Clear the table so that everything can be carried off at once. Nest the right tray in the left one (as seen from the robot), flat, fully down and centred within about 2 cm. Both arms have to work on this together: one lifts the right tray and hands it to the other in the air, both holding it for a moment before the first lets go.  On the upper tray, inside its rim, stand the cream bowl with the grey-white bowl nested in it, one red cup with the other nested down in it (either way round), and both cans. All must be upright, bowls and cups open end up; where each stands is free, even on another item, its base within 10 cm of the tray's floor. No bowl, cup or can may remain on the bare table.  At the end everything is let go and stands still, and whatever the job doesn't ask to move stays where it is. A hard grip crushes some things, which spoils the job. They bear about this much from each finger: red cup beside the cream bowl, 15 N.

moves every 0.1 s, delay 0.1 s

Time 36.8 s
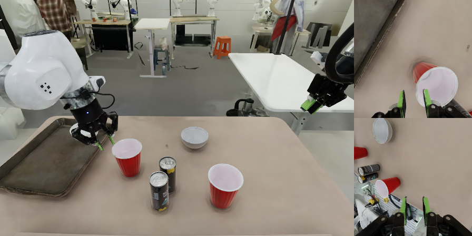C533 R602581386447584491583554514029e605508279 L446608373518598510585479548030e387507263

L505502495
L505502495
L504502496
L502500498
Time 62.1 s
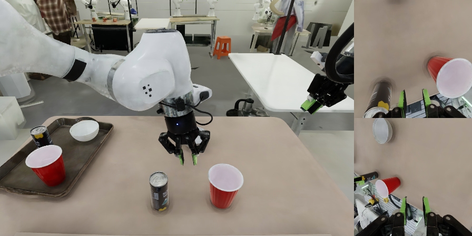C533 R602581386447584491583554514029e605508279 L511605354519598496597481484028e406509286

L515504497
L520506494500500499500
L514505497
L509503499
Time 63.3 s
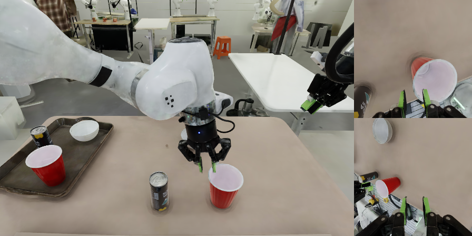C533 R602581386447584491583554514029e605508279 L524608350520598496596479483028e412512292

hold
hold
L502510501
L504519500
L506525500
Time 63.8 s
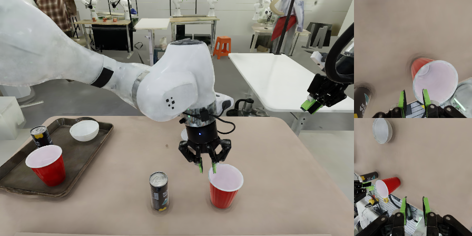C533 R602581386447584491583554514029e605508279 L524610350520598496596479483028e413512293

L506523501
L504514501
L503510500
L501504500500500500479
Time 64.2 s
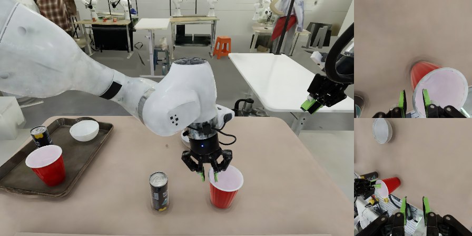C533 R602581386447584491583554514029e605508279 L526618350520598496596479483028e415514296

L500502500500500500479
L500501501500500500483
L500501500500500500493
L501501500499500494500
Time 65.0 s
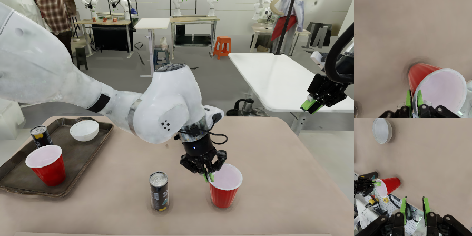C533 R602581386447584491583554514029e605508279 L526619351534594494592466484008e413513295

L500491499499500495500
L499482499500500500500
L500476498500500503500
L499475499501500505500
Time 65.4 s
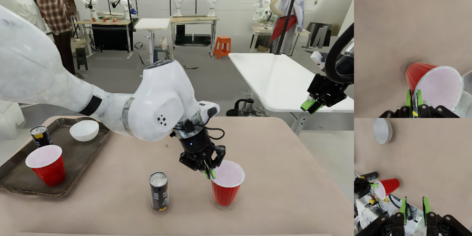C533 R602581386447584491583554514029e605508279 L527614350539592493591461484008e411511292

L499478501501500506500
L499490500500500504500
L500496500
L499502500
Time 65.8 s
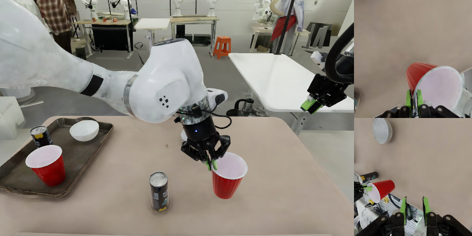C533 R602581386447584491583554514029e605508279 L527606350533594494593466484008e410511290

hold
hold
hold
L493492501
L485484502
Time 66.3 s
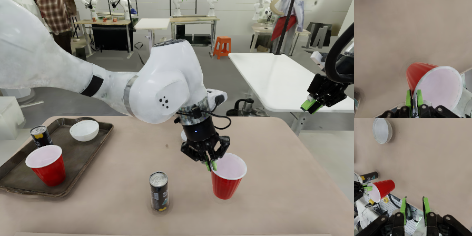C533 R602581386447584491583554514029e605508279 L526606350533594494593466484008e409510290

L474475502
L470472502
L470474502
L471476502
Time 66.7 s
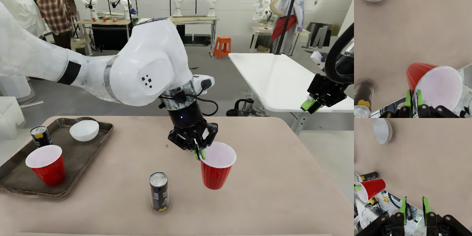C533 R602581386447584491583554514029e605508279 L517596352533594494593466484008e404508283

L472480502
L472482502
L470485503
L469487502
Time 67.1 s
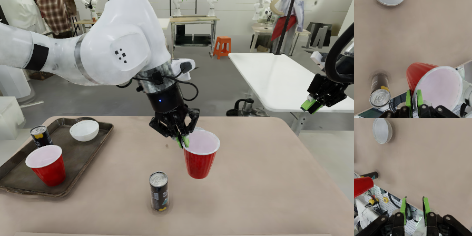C533 R602581386447584491583554514029e605508279 L505587353533594494593466484008e398507275

L467489503500500501500
L467491503
L467494503
L466497503
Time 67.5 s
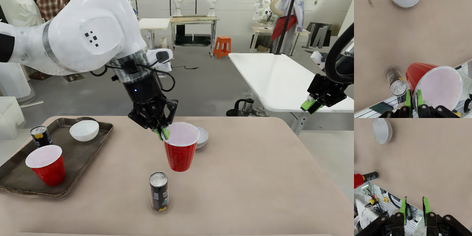C533 R602581386447584491583554514029e605508279 L492583355532594494593467484008e392507268

L466499502
L466499502
L466500503500501501500
L466500503
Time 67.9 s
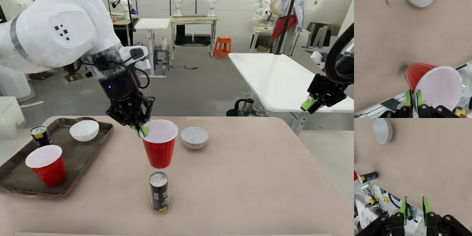C533 R602581386447584491583554514029e605508279 L478582357532594494593467484008e388507262

L465501504
L465500503
L465500503
L466500503
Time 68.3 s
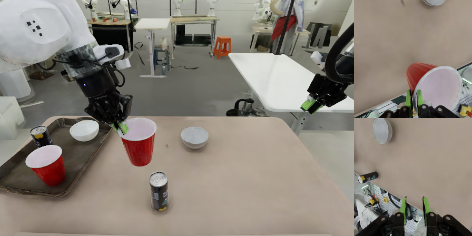C533 R602581386447584491583554514029e605508279 L464582358532595494593467483008e385508257

L466501503
L465501503500500502500
L465501503
L465500503
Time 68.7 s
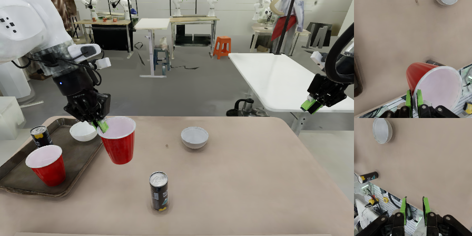C533 R602581386447584491583554514029e605508279 L450582360531595494593468483008e382509254

L465500504
L465500503
L466500503
L466501503
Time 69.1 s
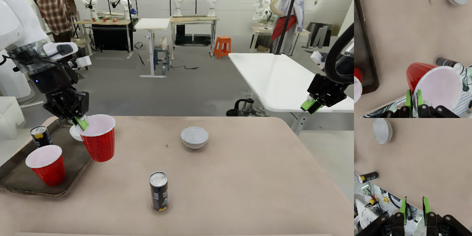C533 R602581386447584491583554514029e605508279 L436582362531595494593469483008e380510251

L465501503
L465500503
L466500503
L466500503500500502500
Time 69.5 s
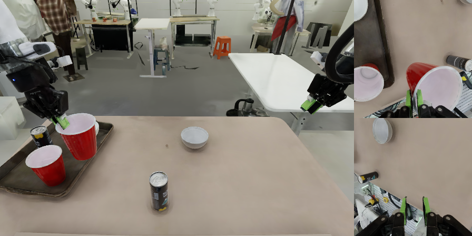C533 R602581386447584491583554514029e605508279 L422582364531595495593469483008e379511249

L466501503
L466501503
L465503503
L467504504
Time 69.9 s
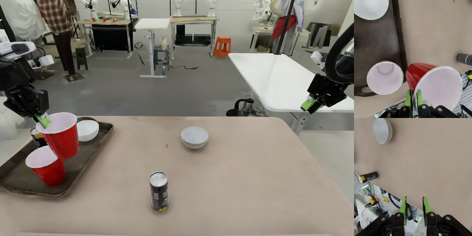C533 R602581386447584491583554514029e605508279 L408583365530595495594470483008e379511249

L480502503
L483502502
L483502501
L479503502
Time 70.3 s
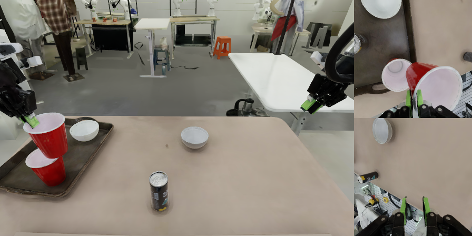C533 R602581386447584491583554514029e605508279 L399584367530595495594470483008e379510250

L485502502
L489502501
L490502501
L490502500
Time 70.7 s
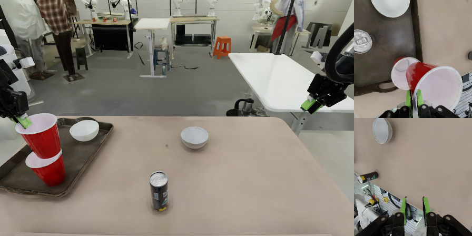C533 R602581386447584491583554514029e605508279 L393585367530595495594470483008e378510251

L492502501
L492502501
L491501501
L492501500
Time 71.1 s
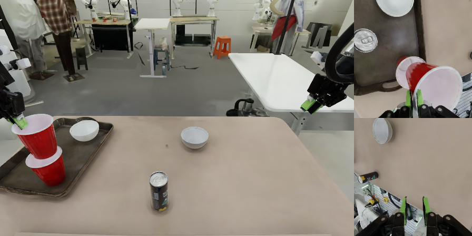C533 R602581386447584491583554514029e605508279 L390586368530595495594470483008e378510252

L496501500
L498500500
hold
hold
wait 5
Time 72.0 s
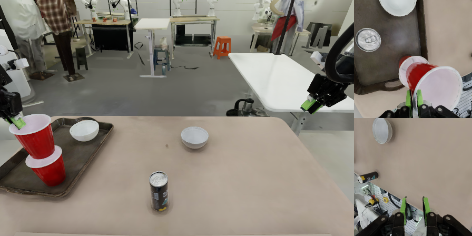C533 R602581386447584491583554514029e605508279 L389586368529595495594470483008e378510252

hold
L500510499
L500520499
L500530500
L500532500501500498500
L500531500
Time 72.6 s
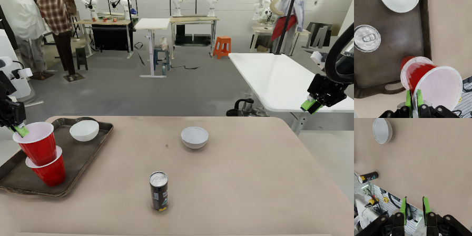C533 R602581386447584491583554514029e605508279 L389594367529595494594470483008e379510253

L501531500501500497500
L502526501
L501522501
L501514501
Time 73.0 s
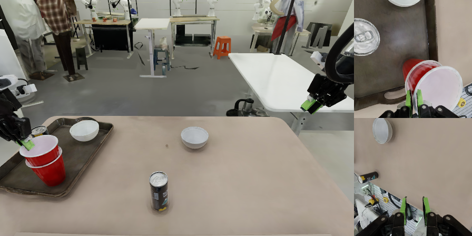C533 R602581386447584491583554514029e605508279 L388606367531595494593468483008e378509256

L501510500500500498500
L501505500500500498521
L501502501501500499521
L502500501501500500518
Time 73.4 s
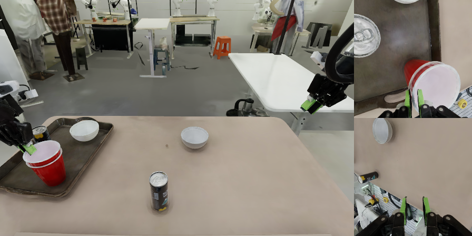C533 R602581386447584491583554514029e605508279 L388610367532594494593467483015e378509258

L502500500501500499508
L498490500
L494478501
L499468504
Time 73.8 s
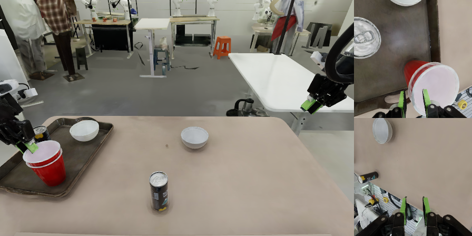C533 R602581386447584491583554514029e605508279 L388607368533594495593467483028e378509257

L507467506499500501500
L522480510
L530492512
L533501514500499501500
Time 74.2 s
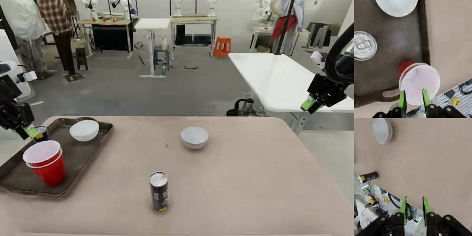C533 R602581386447584491583554514029e605508279 L393596370532595494593467483028e378509256

L532501515
L532501514
L532503514
L532506514500500501500
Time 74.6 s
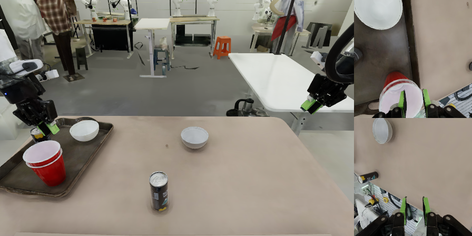C533 R602581386447584491583554514029e605508279 L406597376531595495593468483028e380508262

L532505514
L532506514
L531507514
L531508514500500501500
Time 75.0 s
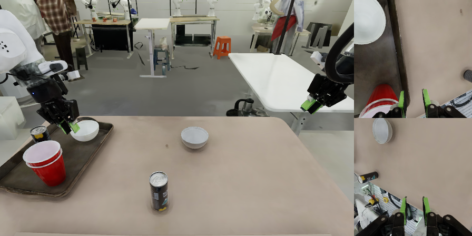C533 R602581386447584491583554514029e605508279 L419600381530595495594470483028e383507269

L531508514
L532508514
L532508514
L531508514501500501500
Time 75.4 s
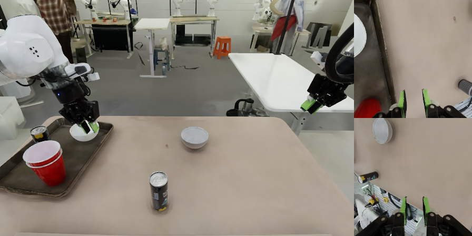C533 R602581386447584491583554514029e605508279 L432603387529596494594471483028e387506278

L531508514
L531508513
L531508514
L531508514500499501500
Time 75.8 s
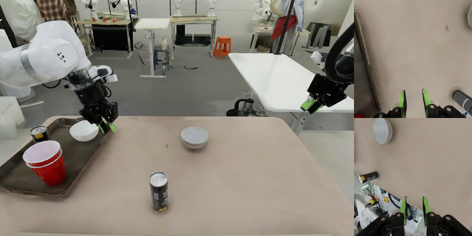C533 R602581386447584491583554514029e605508279 L445607392528596495594472482028e392507286

L532508514
L532508514
L530508514
L531508514
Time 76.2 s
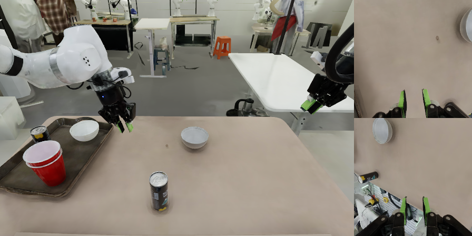C533 R602581386447584491583554514029e605508279 L458610397527596495595473483028e398510294

L532508514500500501500
L532508514
L531508514
L530508514
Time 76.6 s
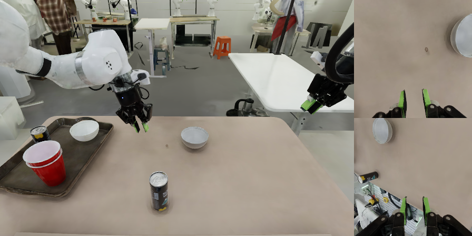C533 R602581386447584491583554514029e605508279 L471614402526596495595473483028e404513303

L531508514501500502500
L531508514
L532508514
L530508515
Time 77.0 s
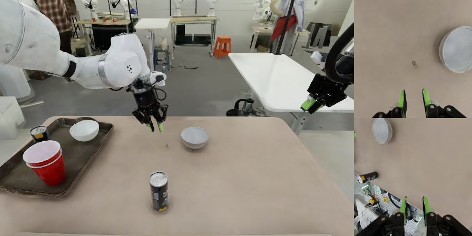C533 R602581386447584491583554514029e605508279 L484617407525597496595475483028e411519311

L529508514
L519504508
L515503506500500501500
L514502507
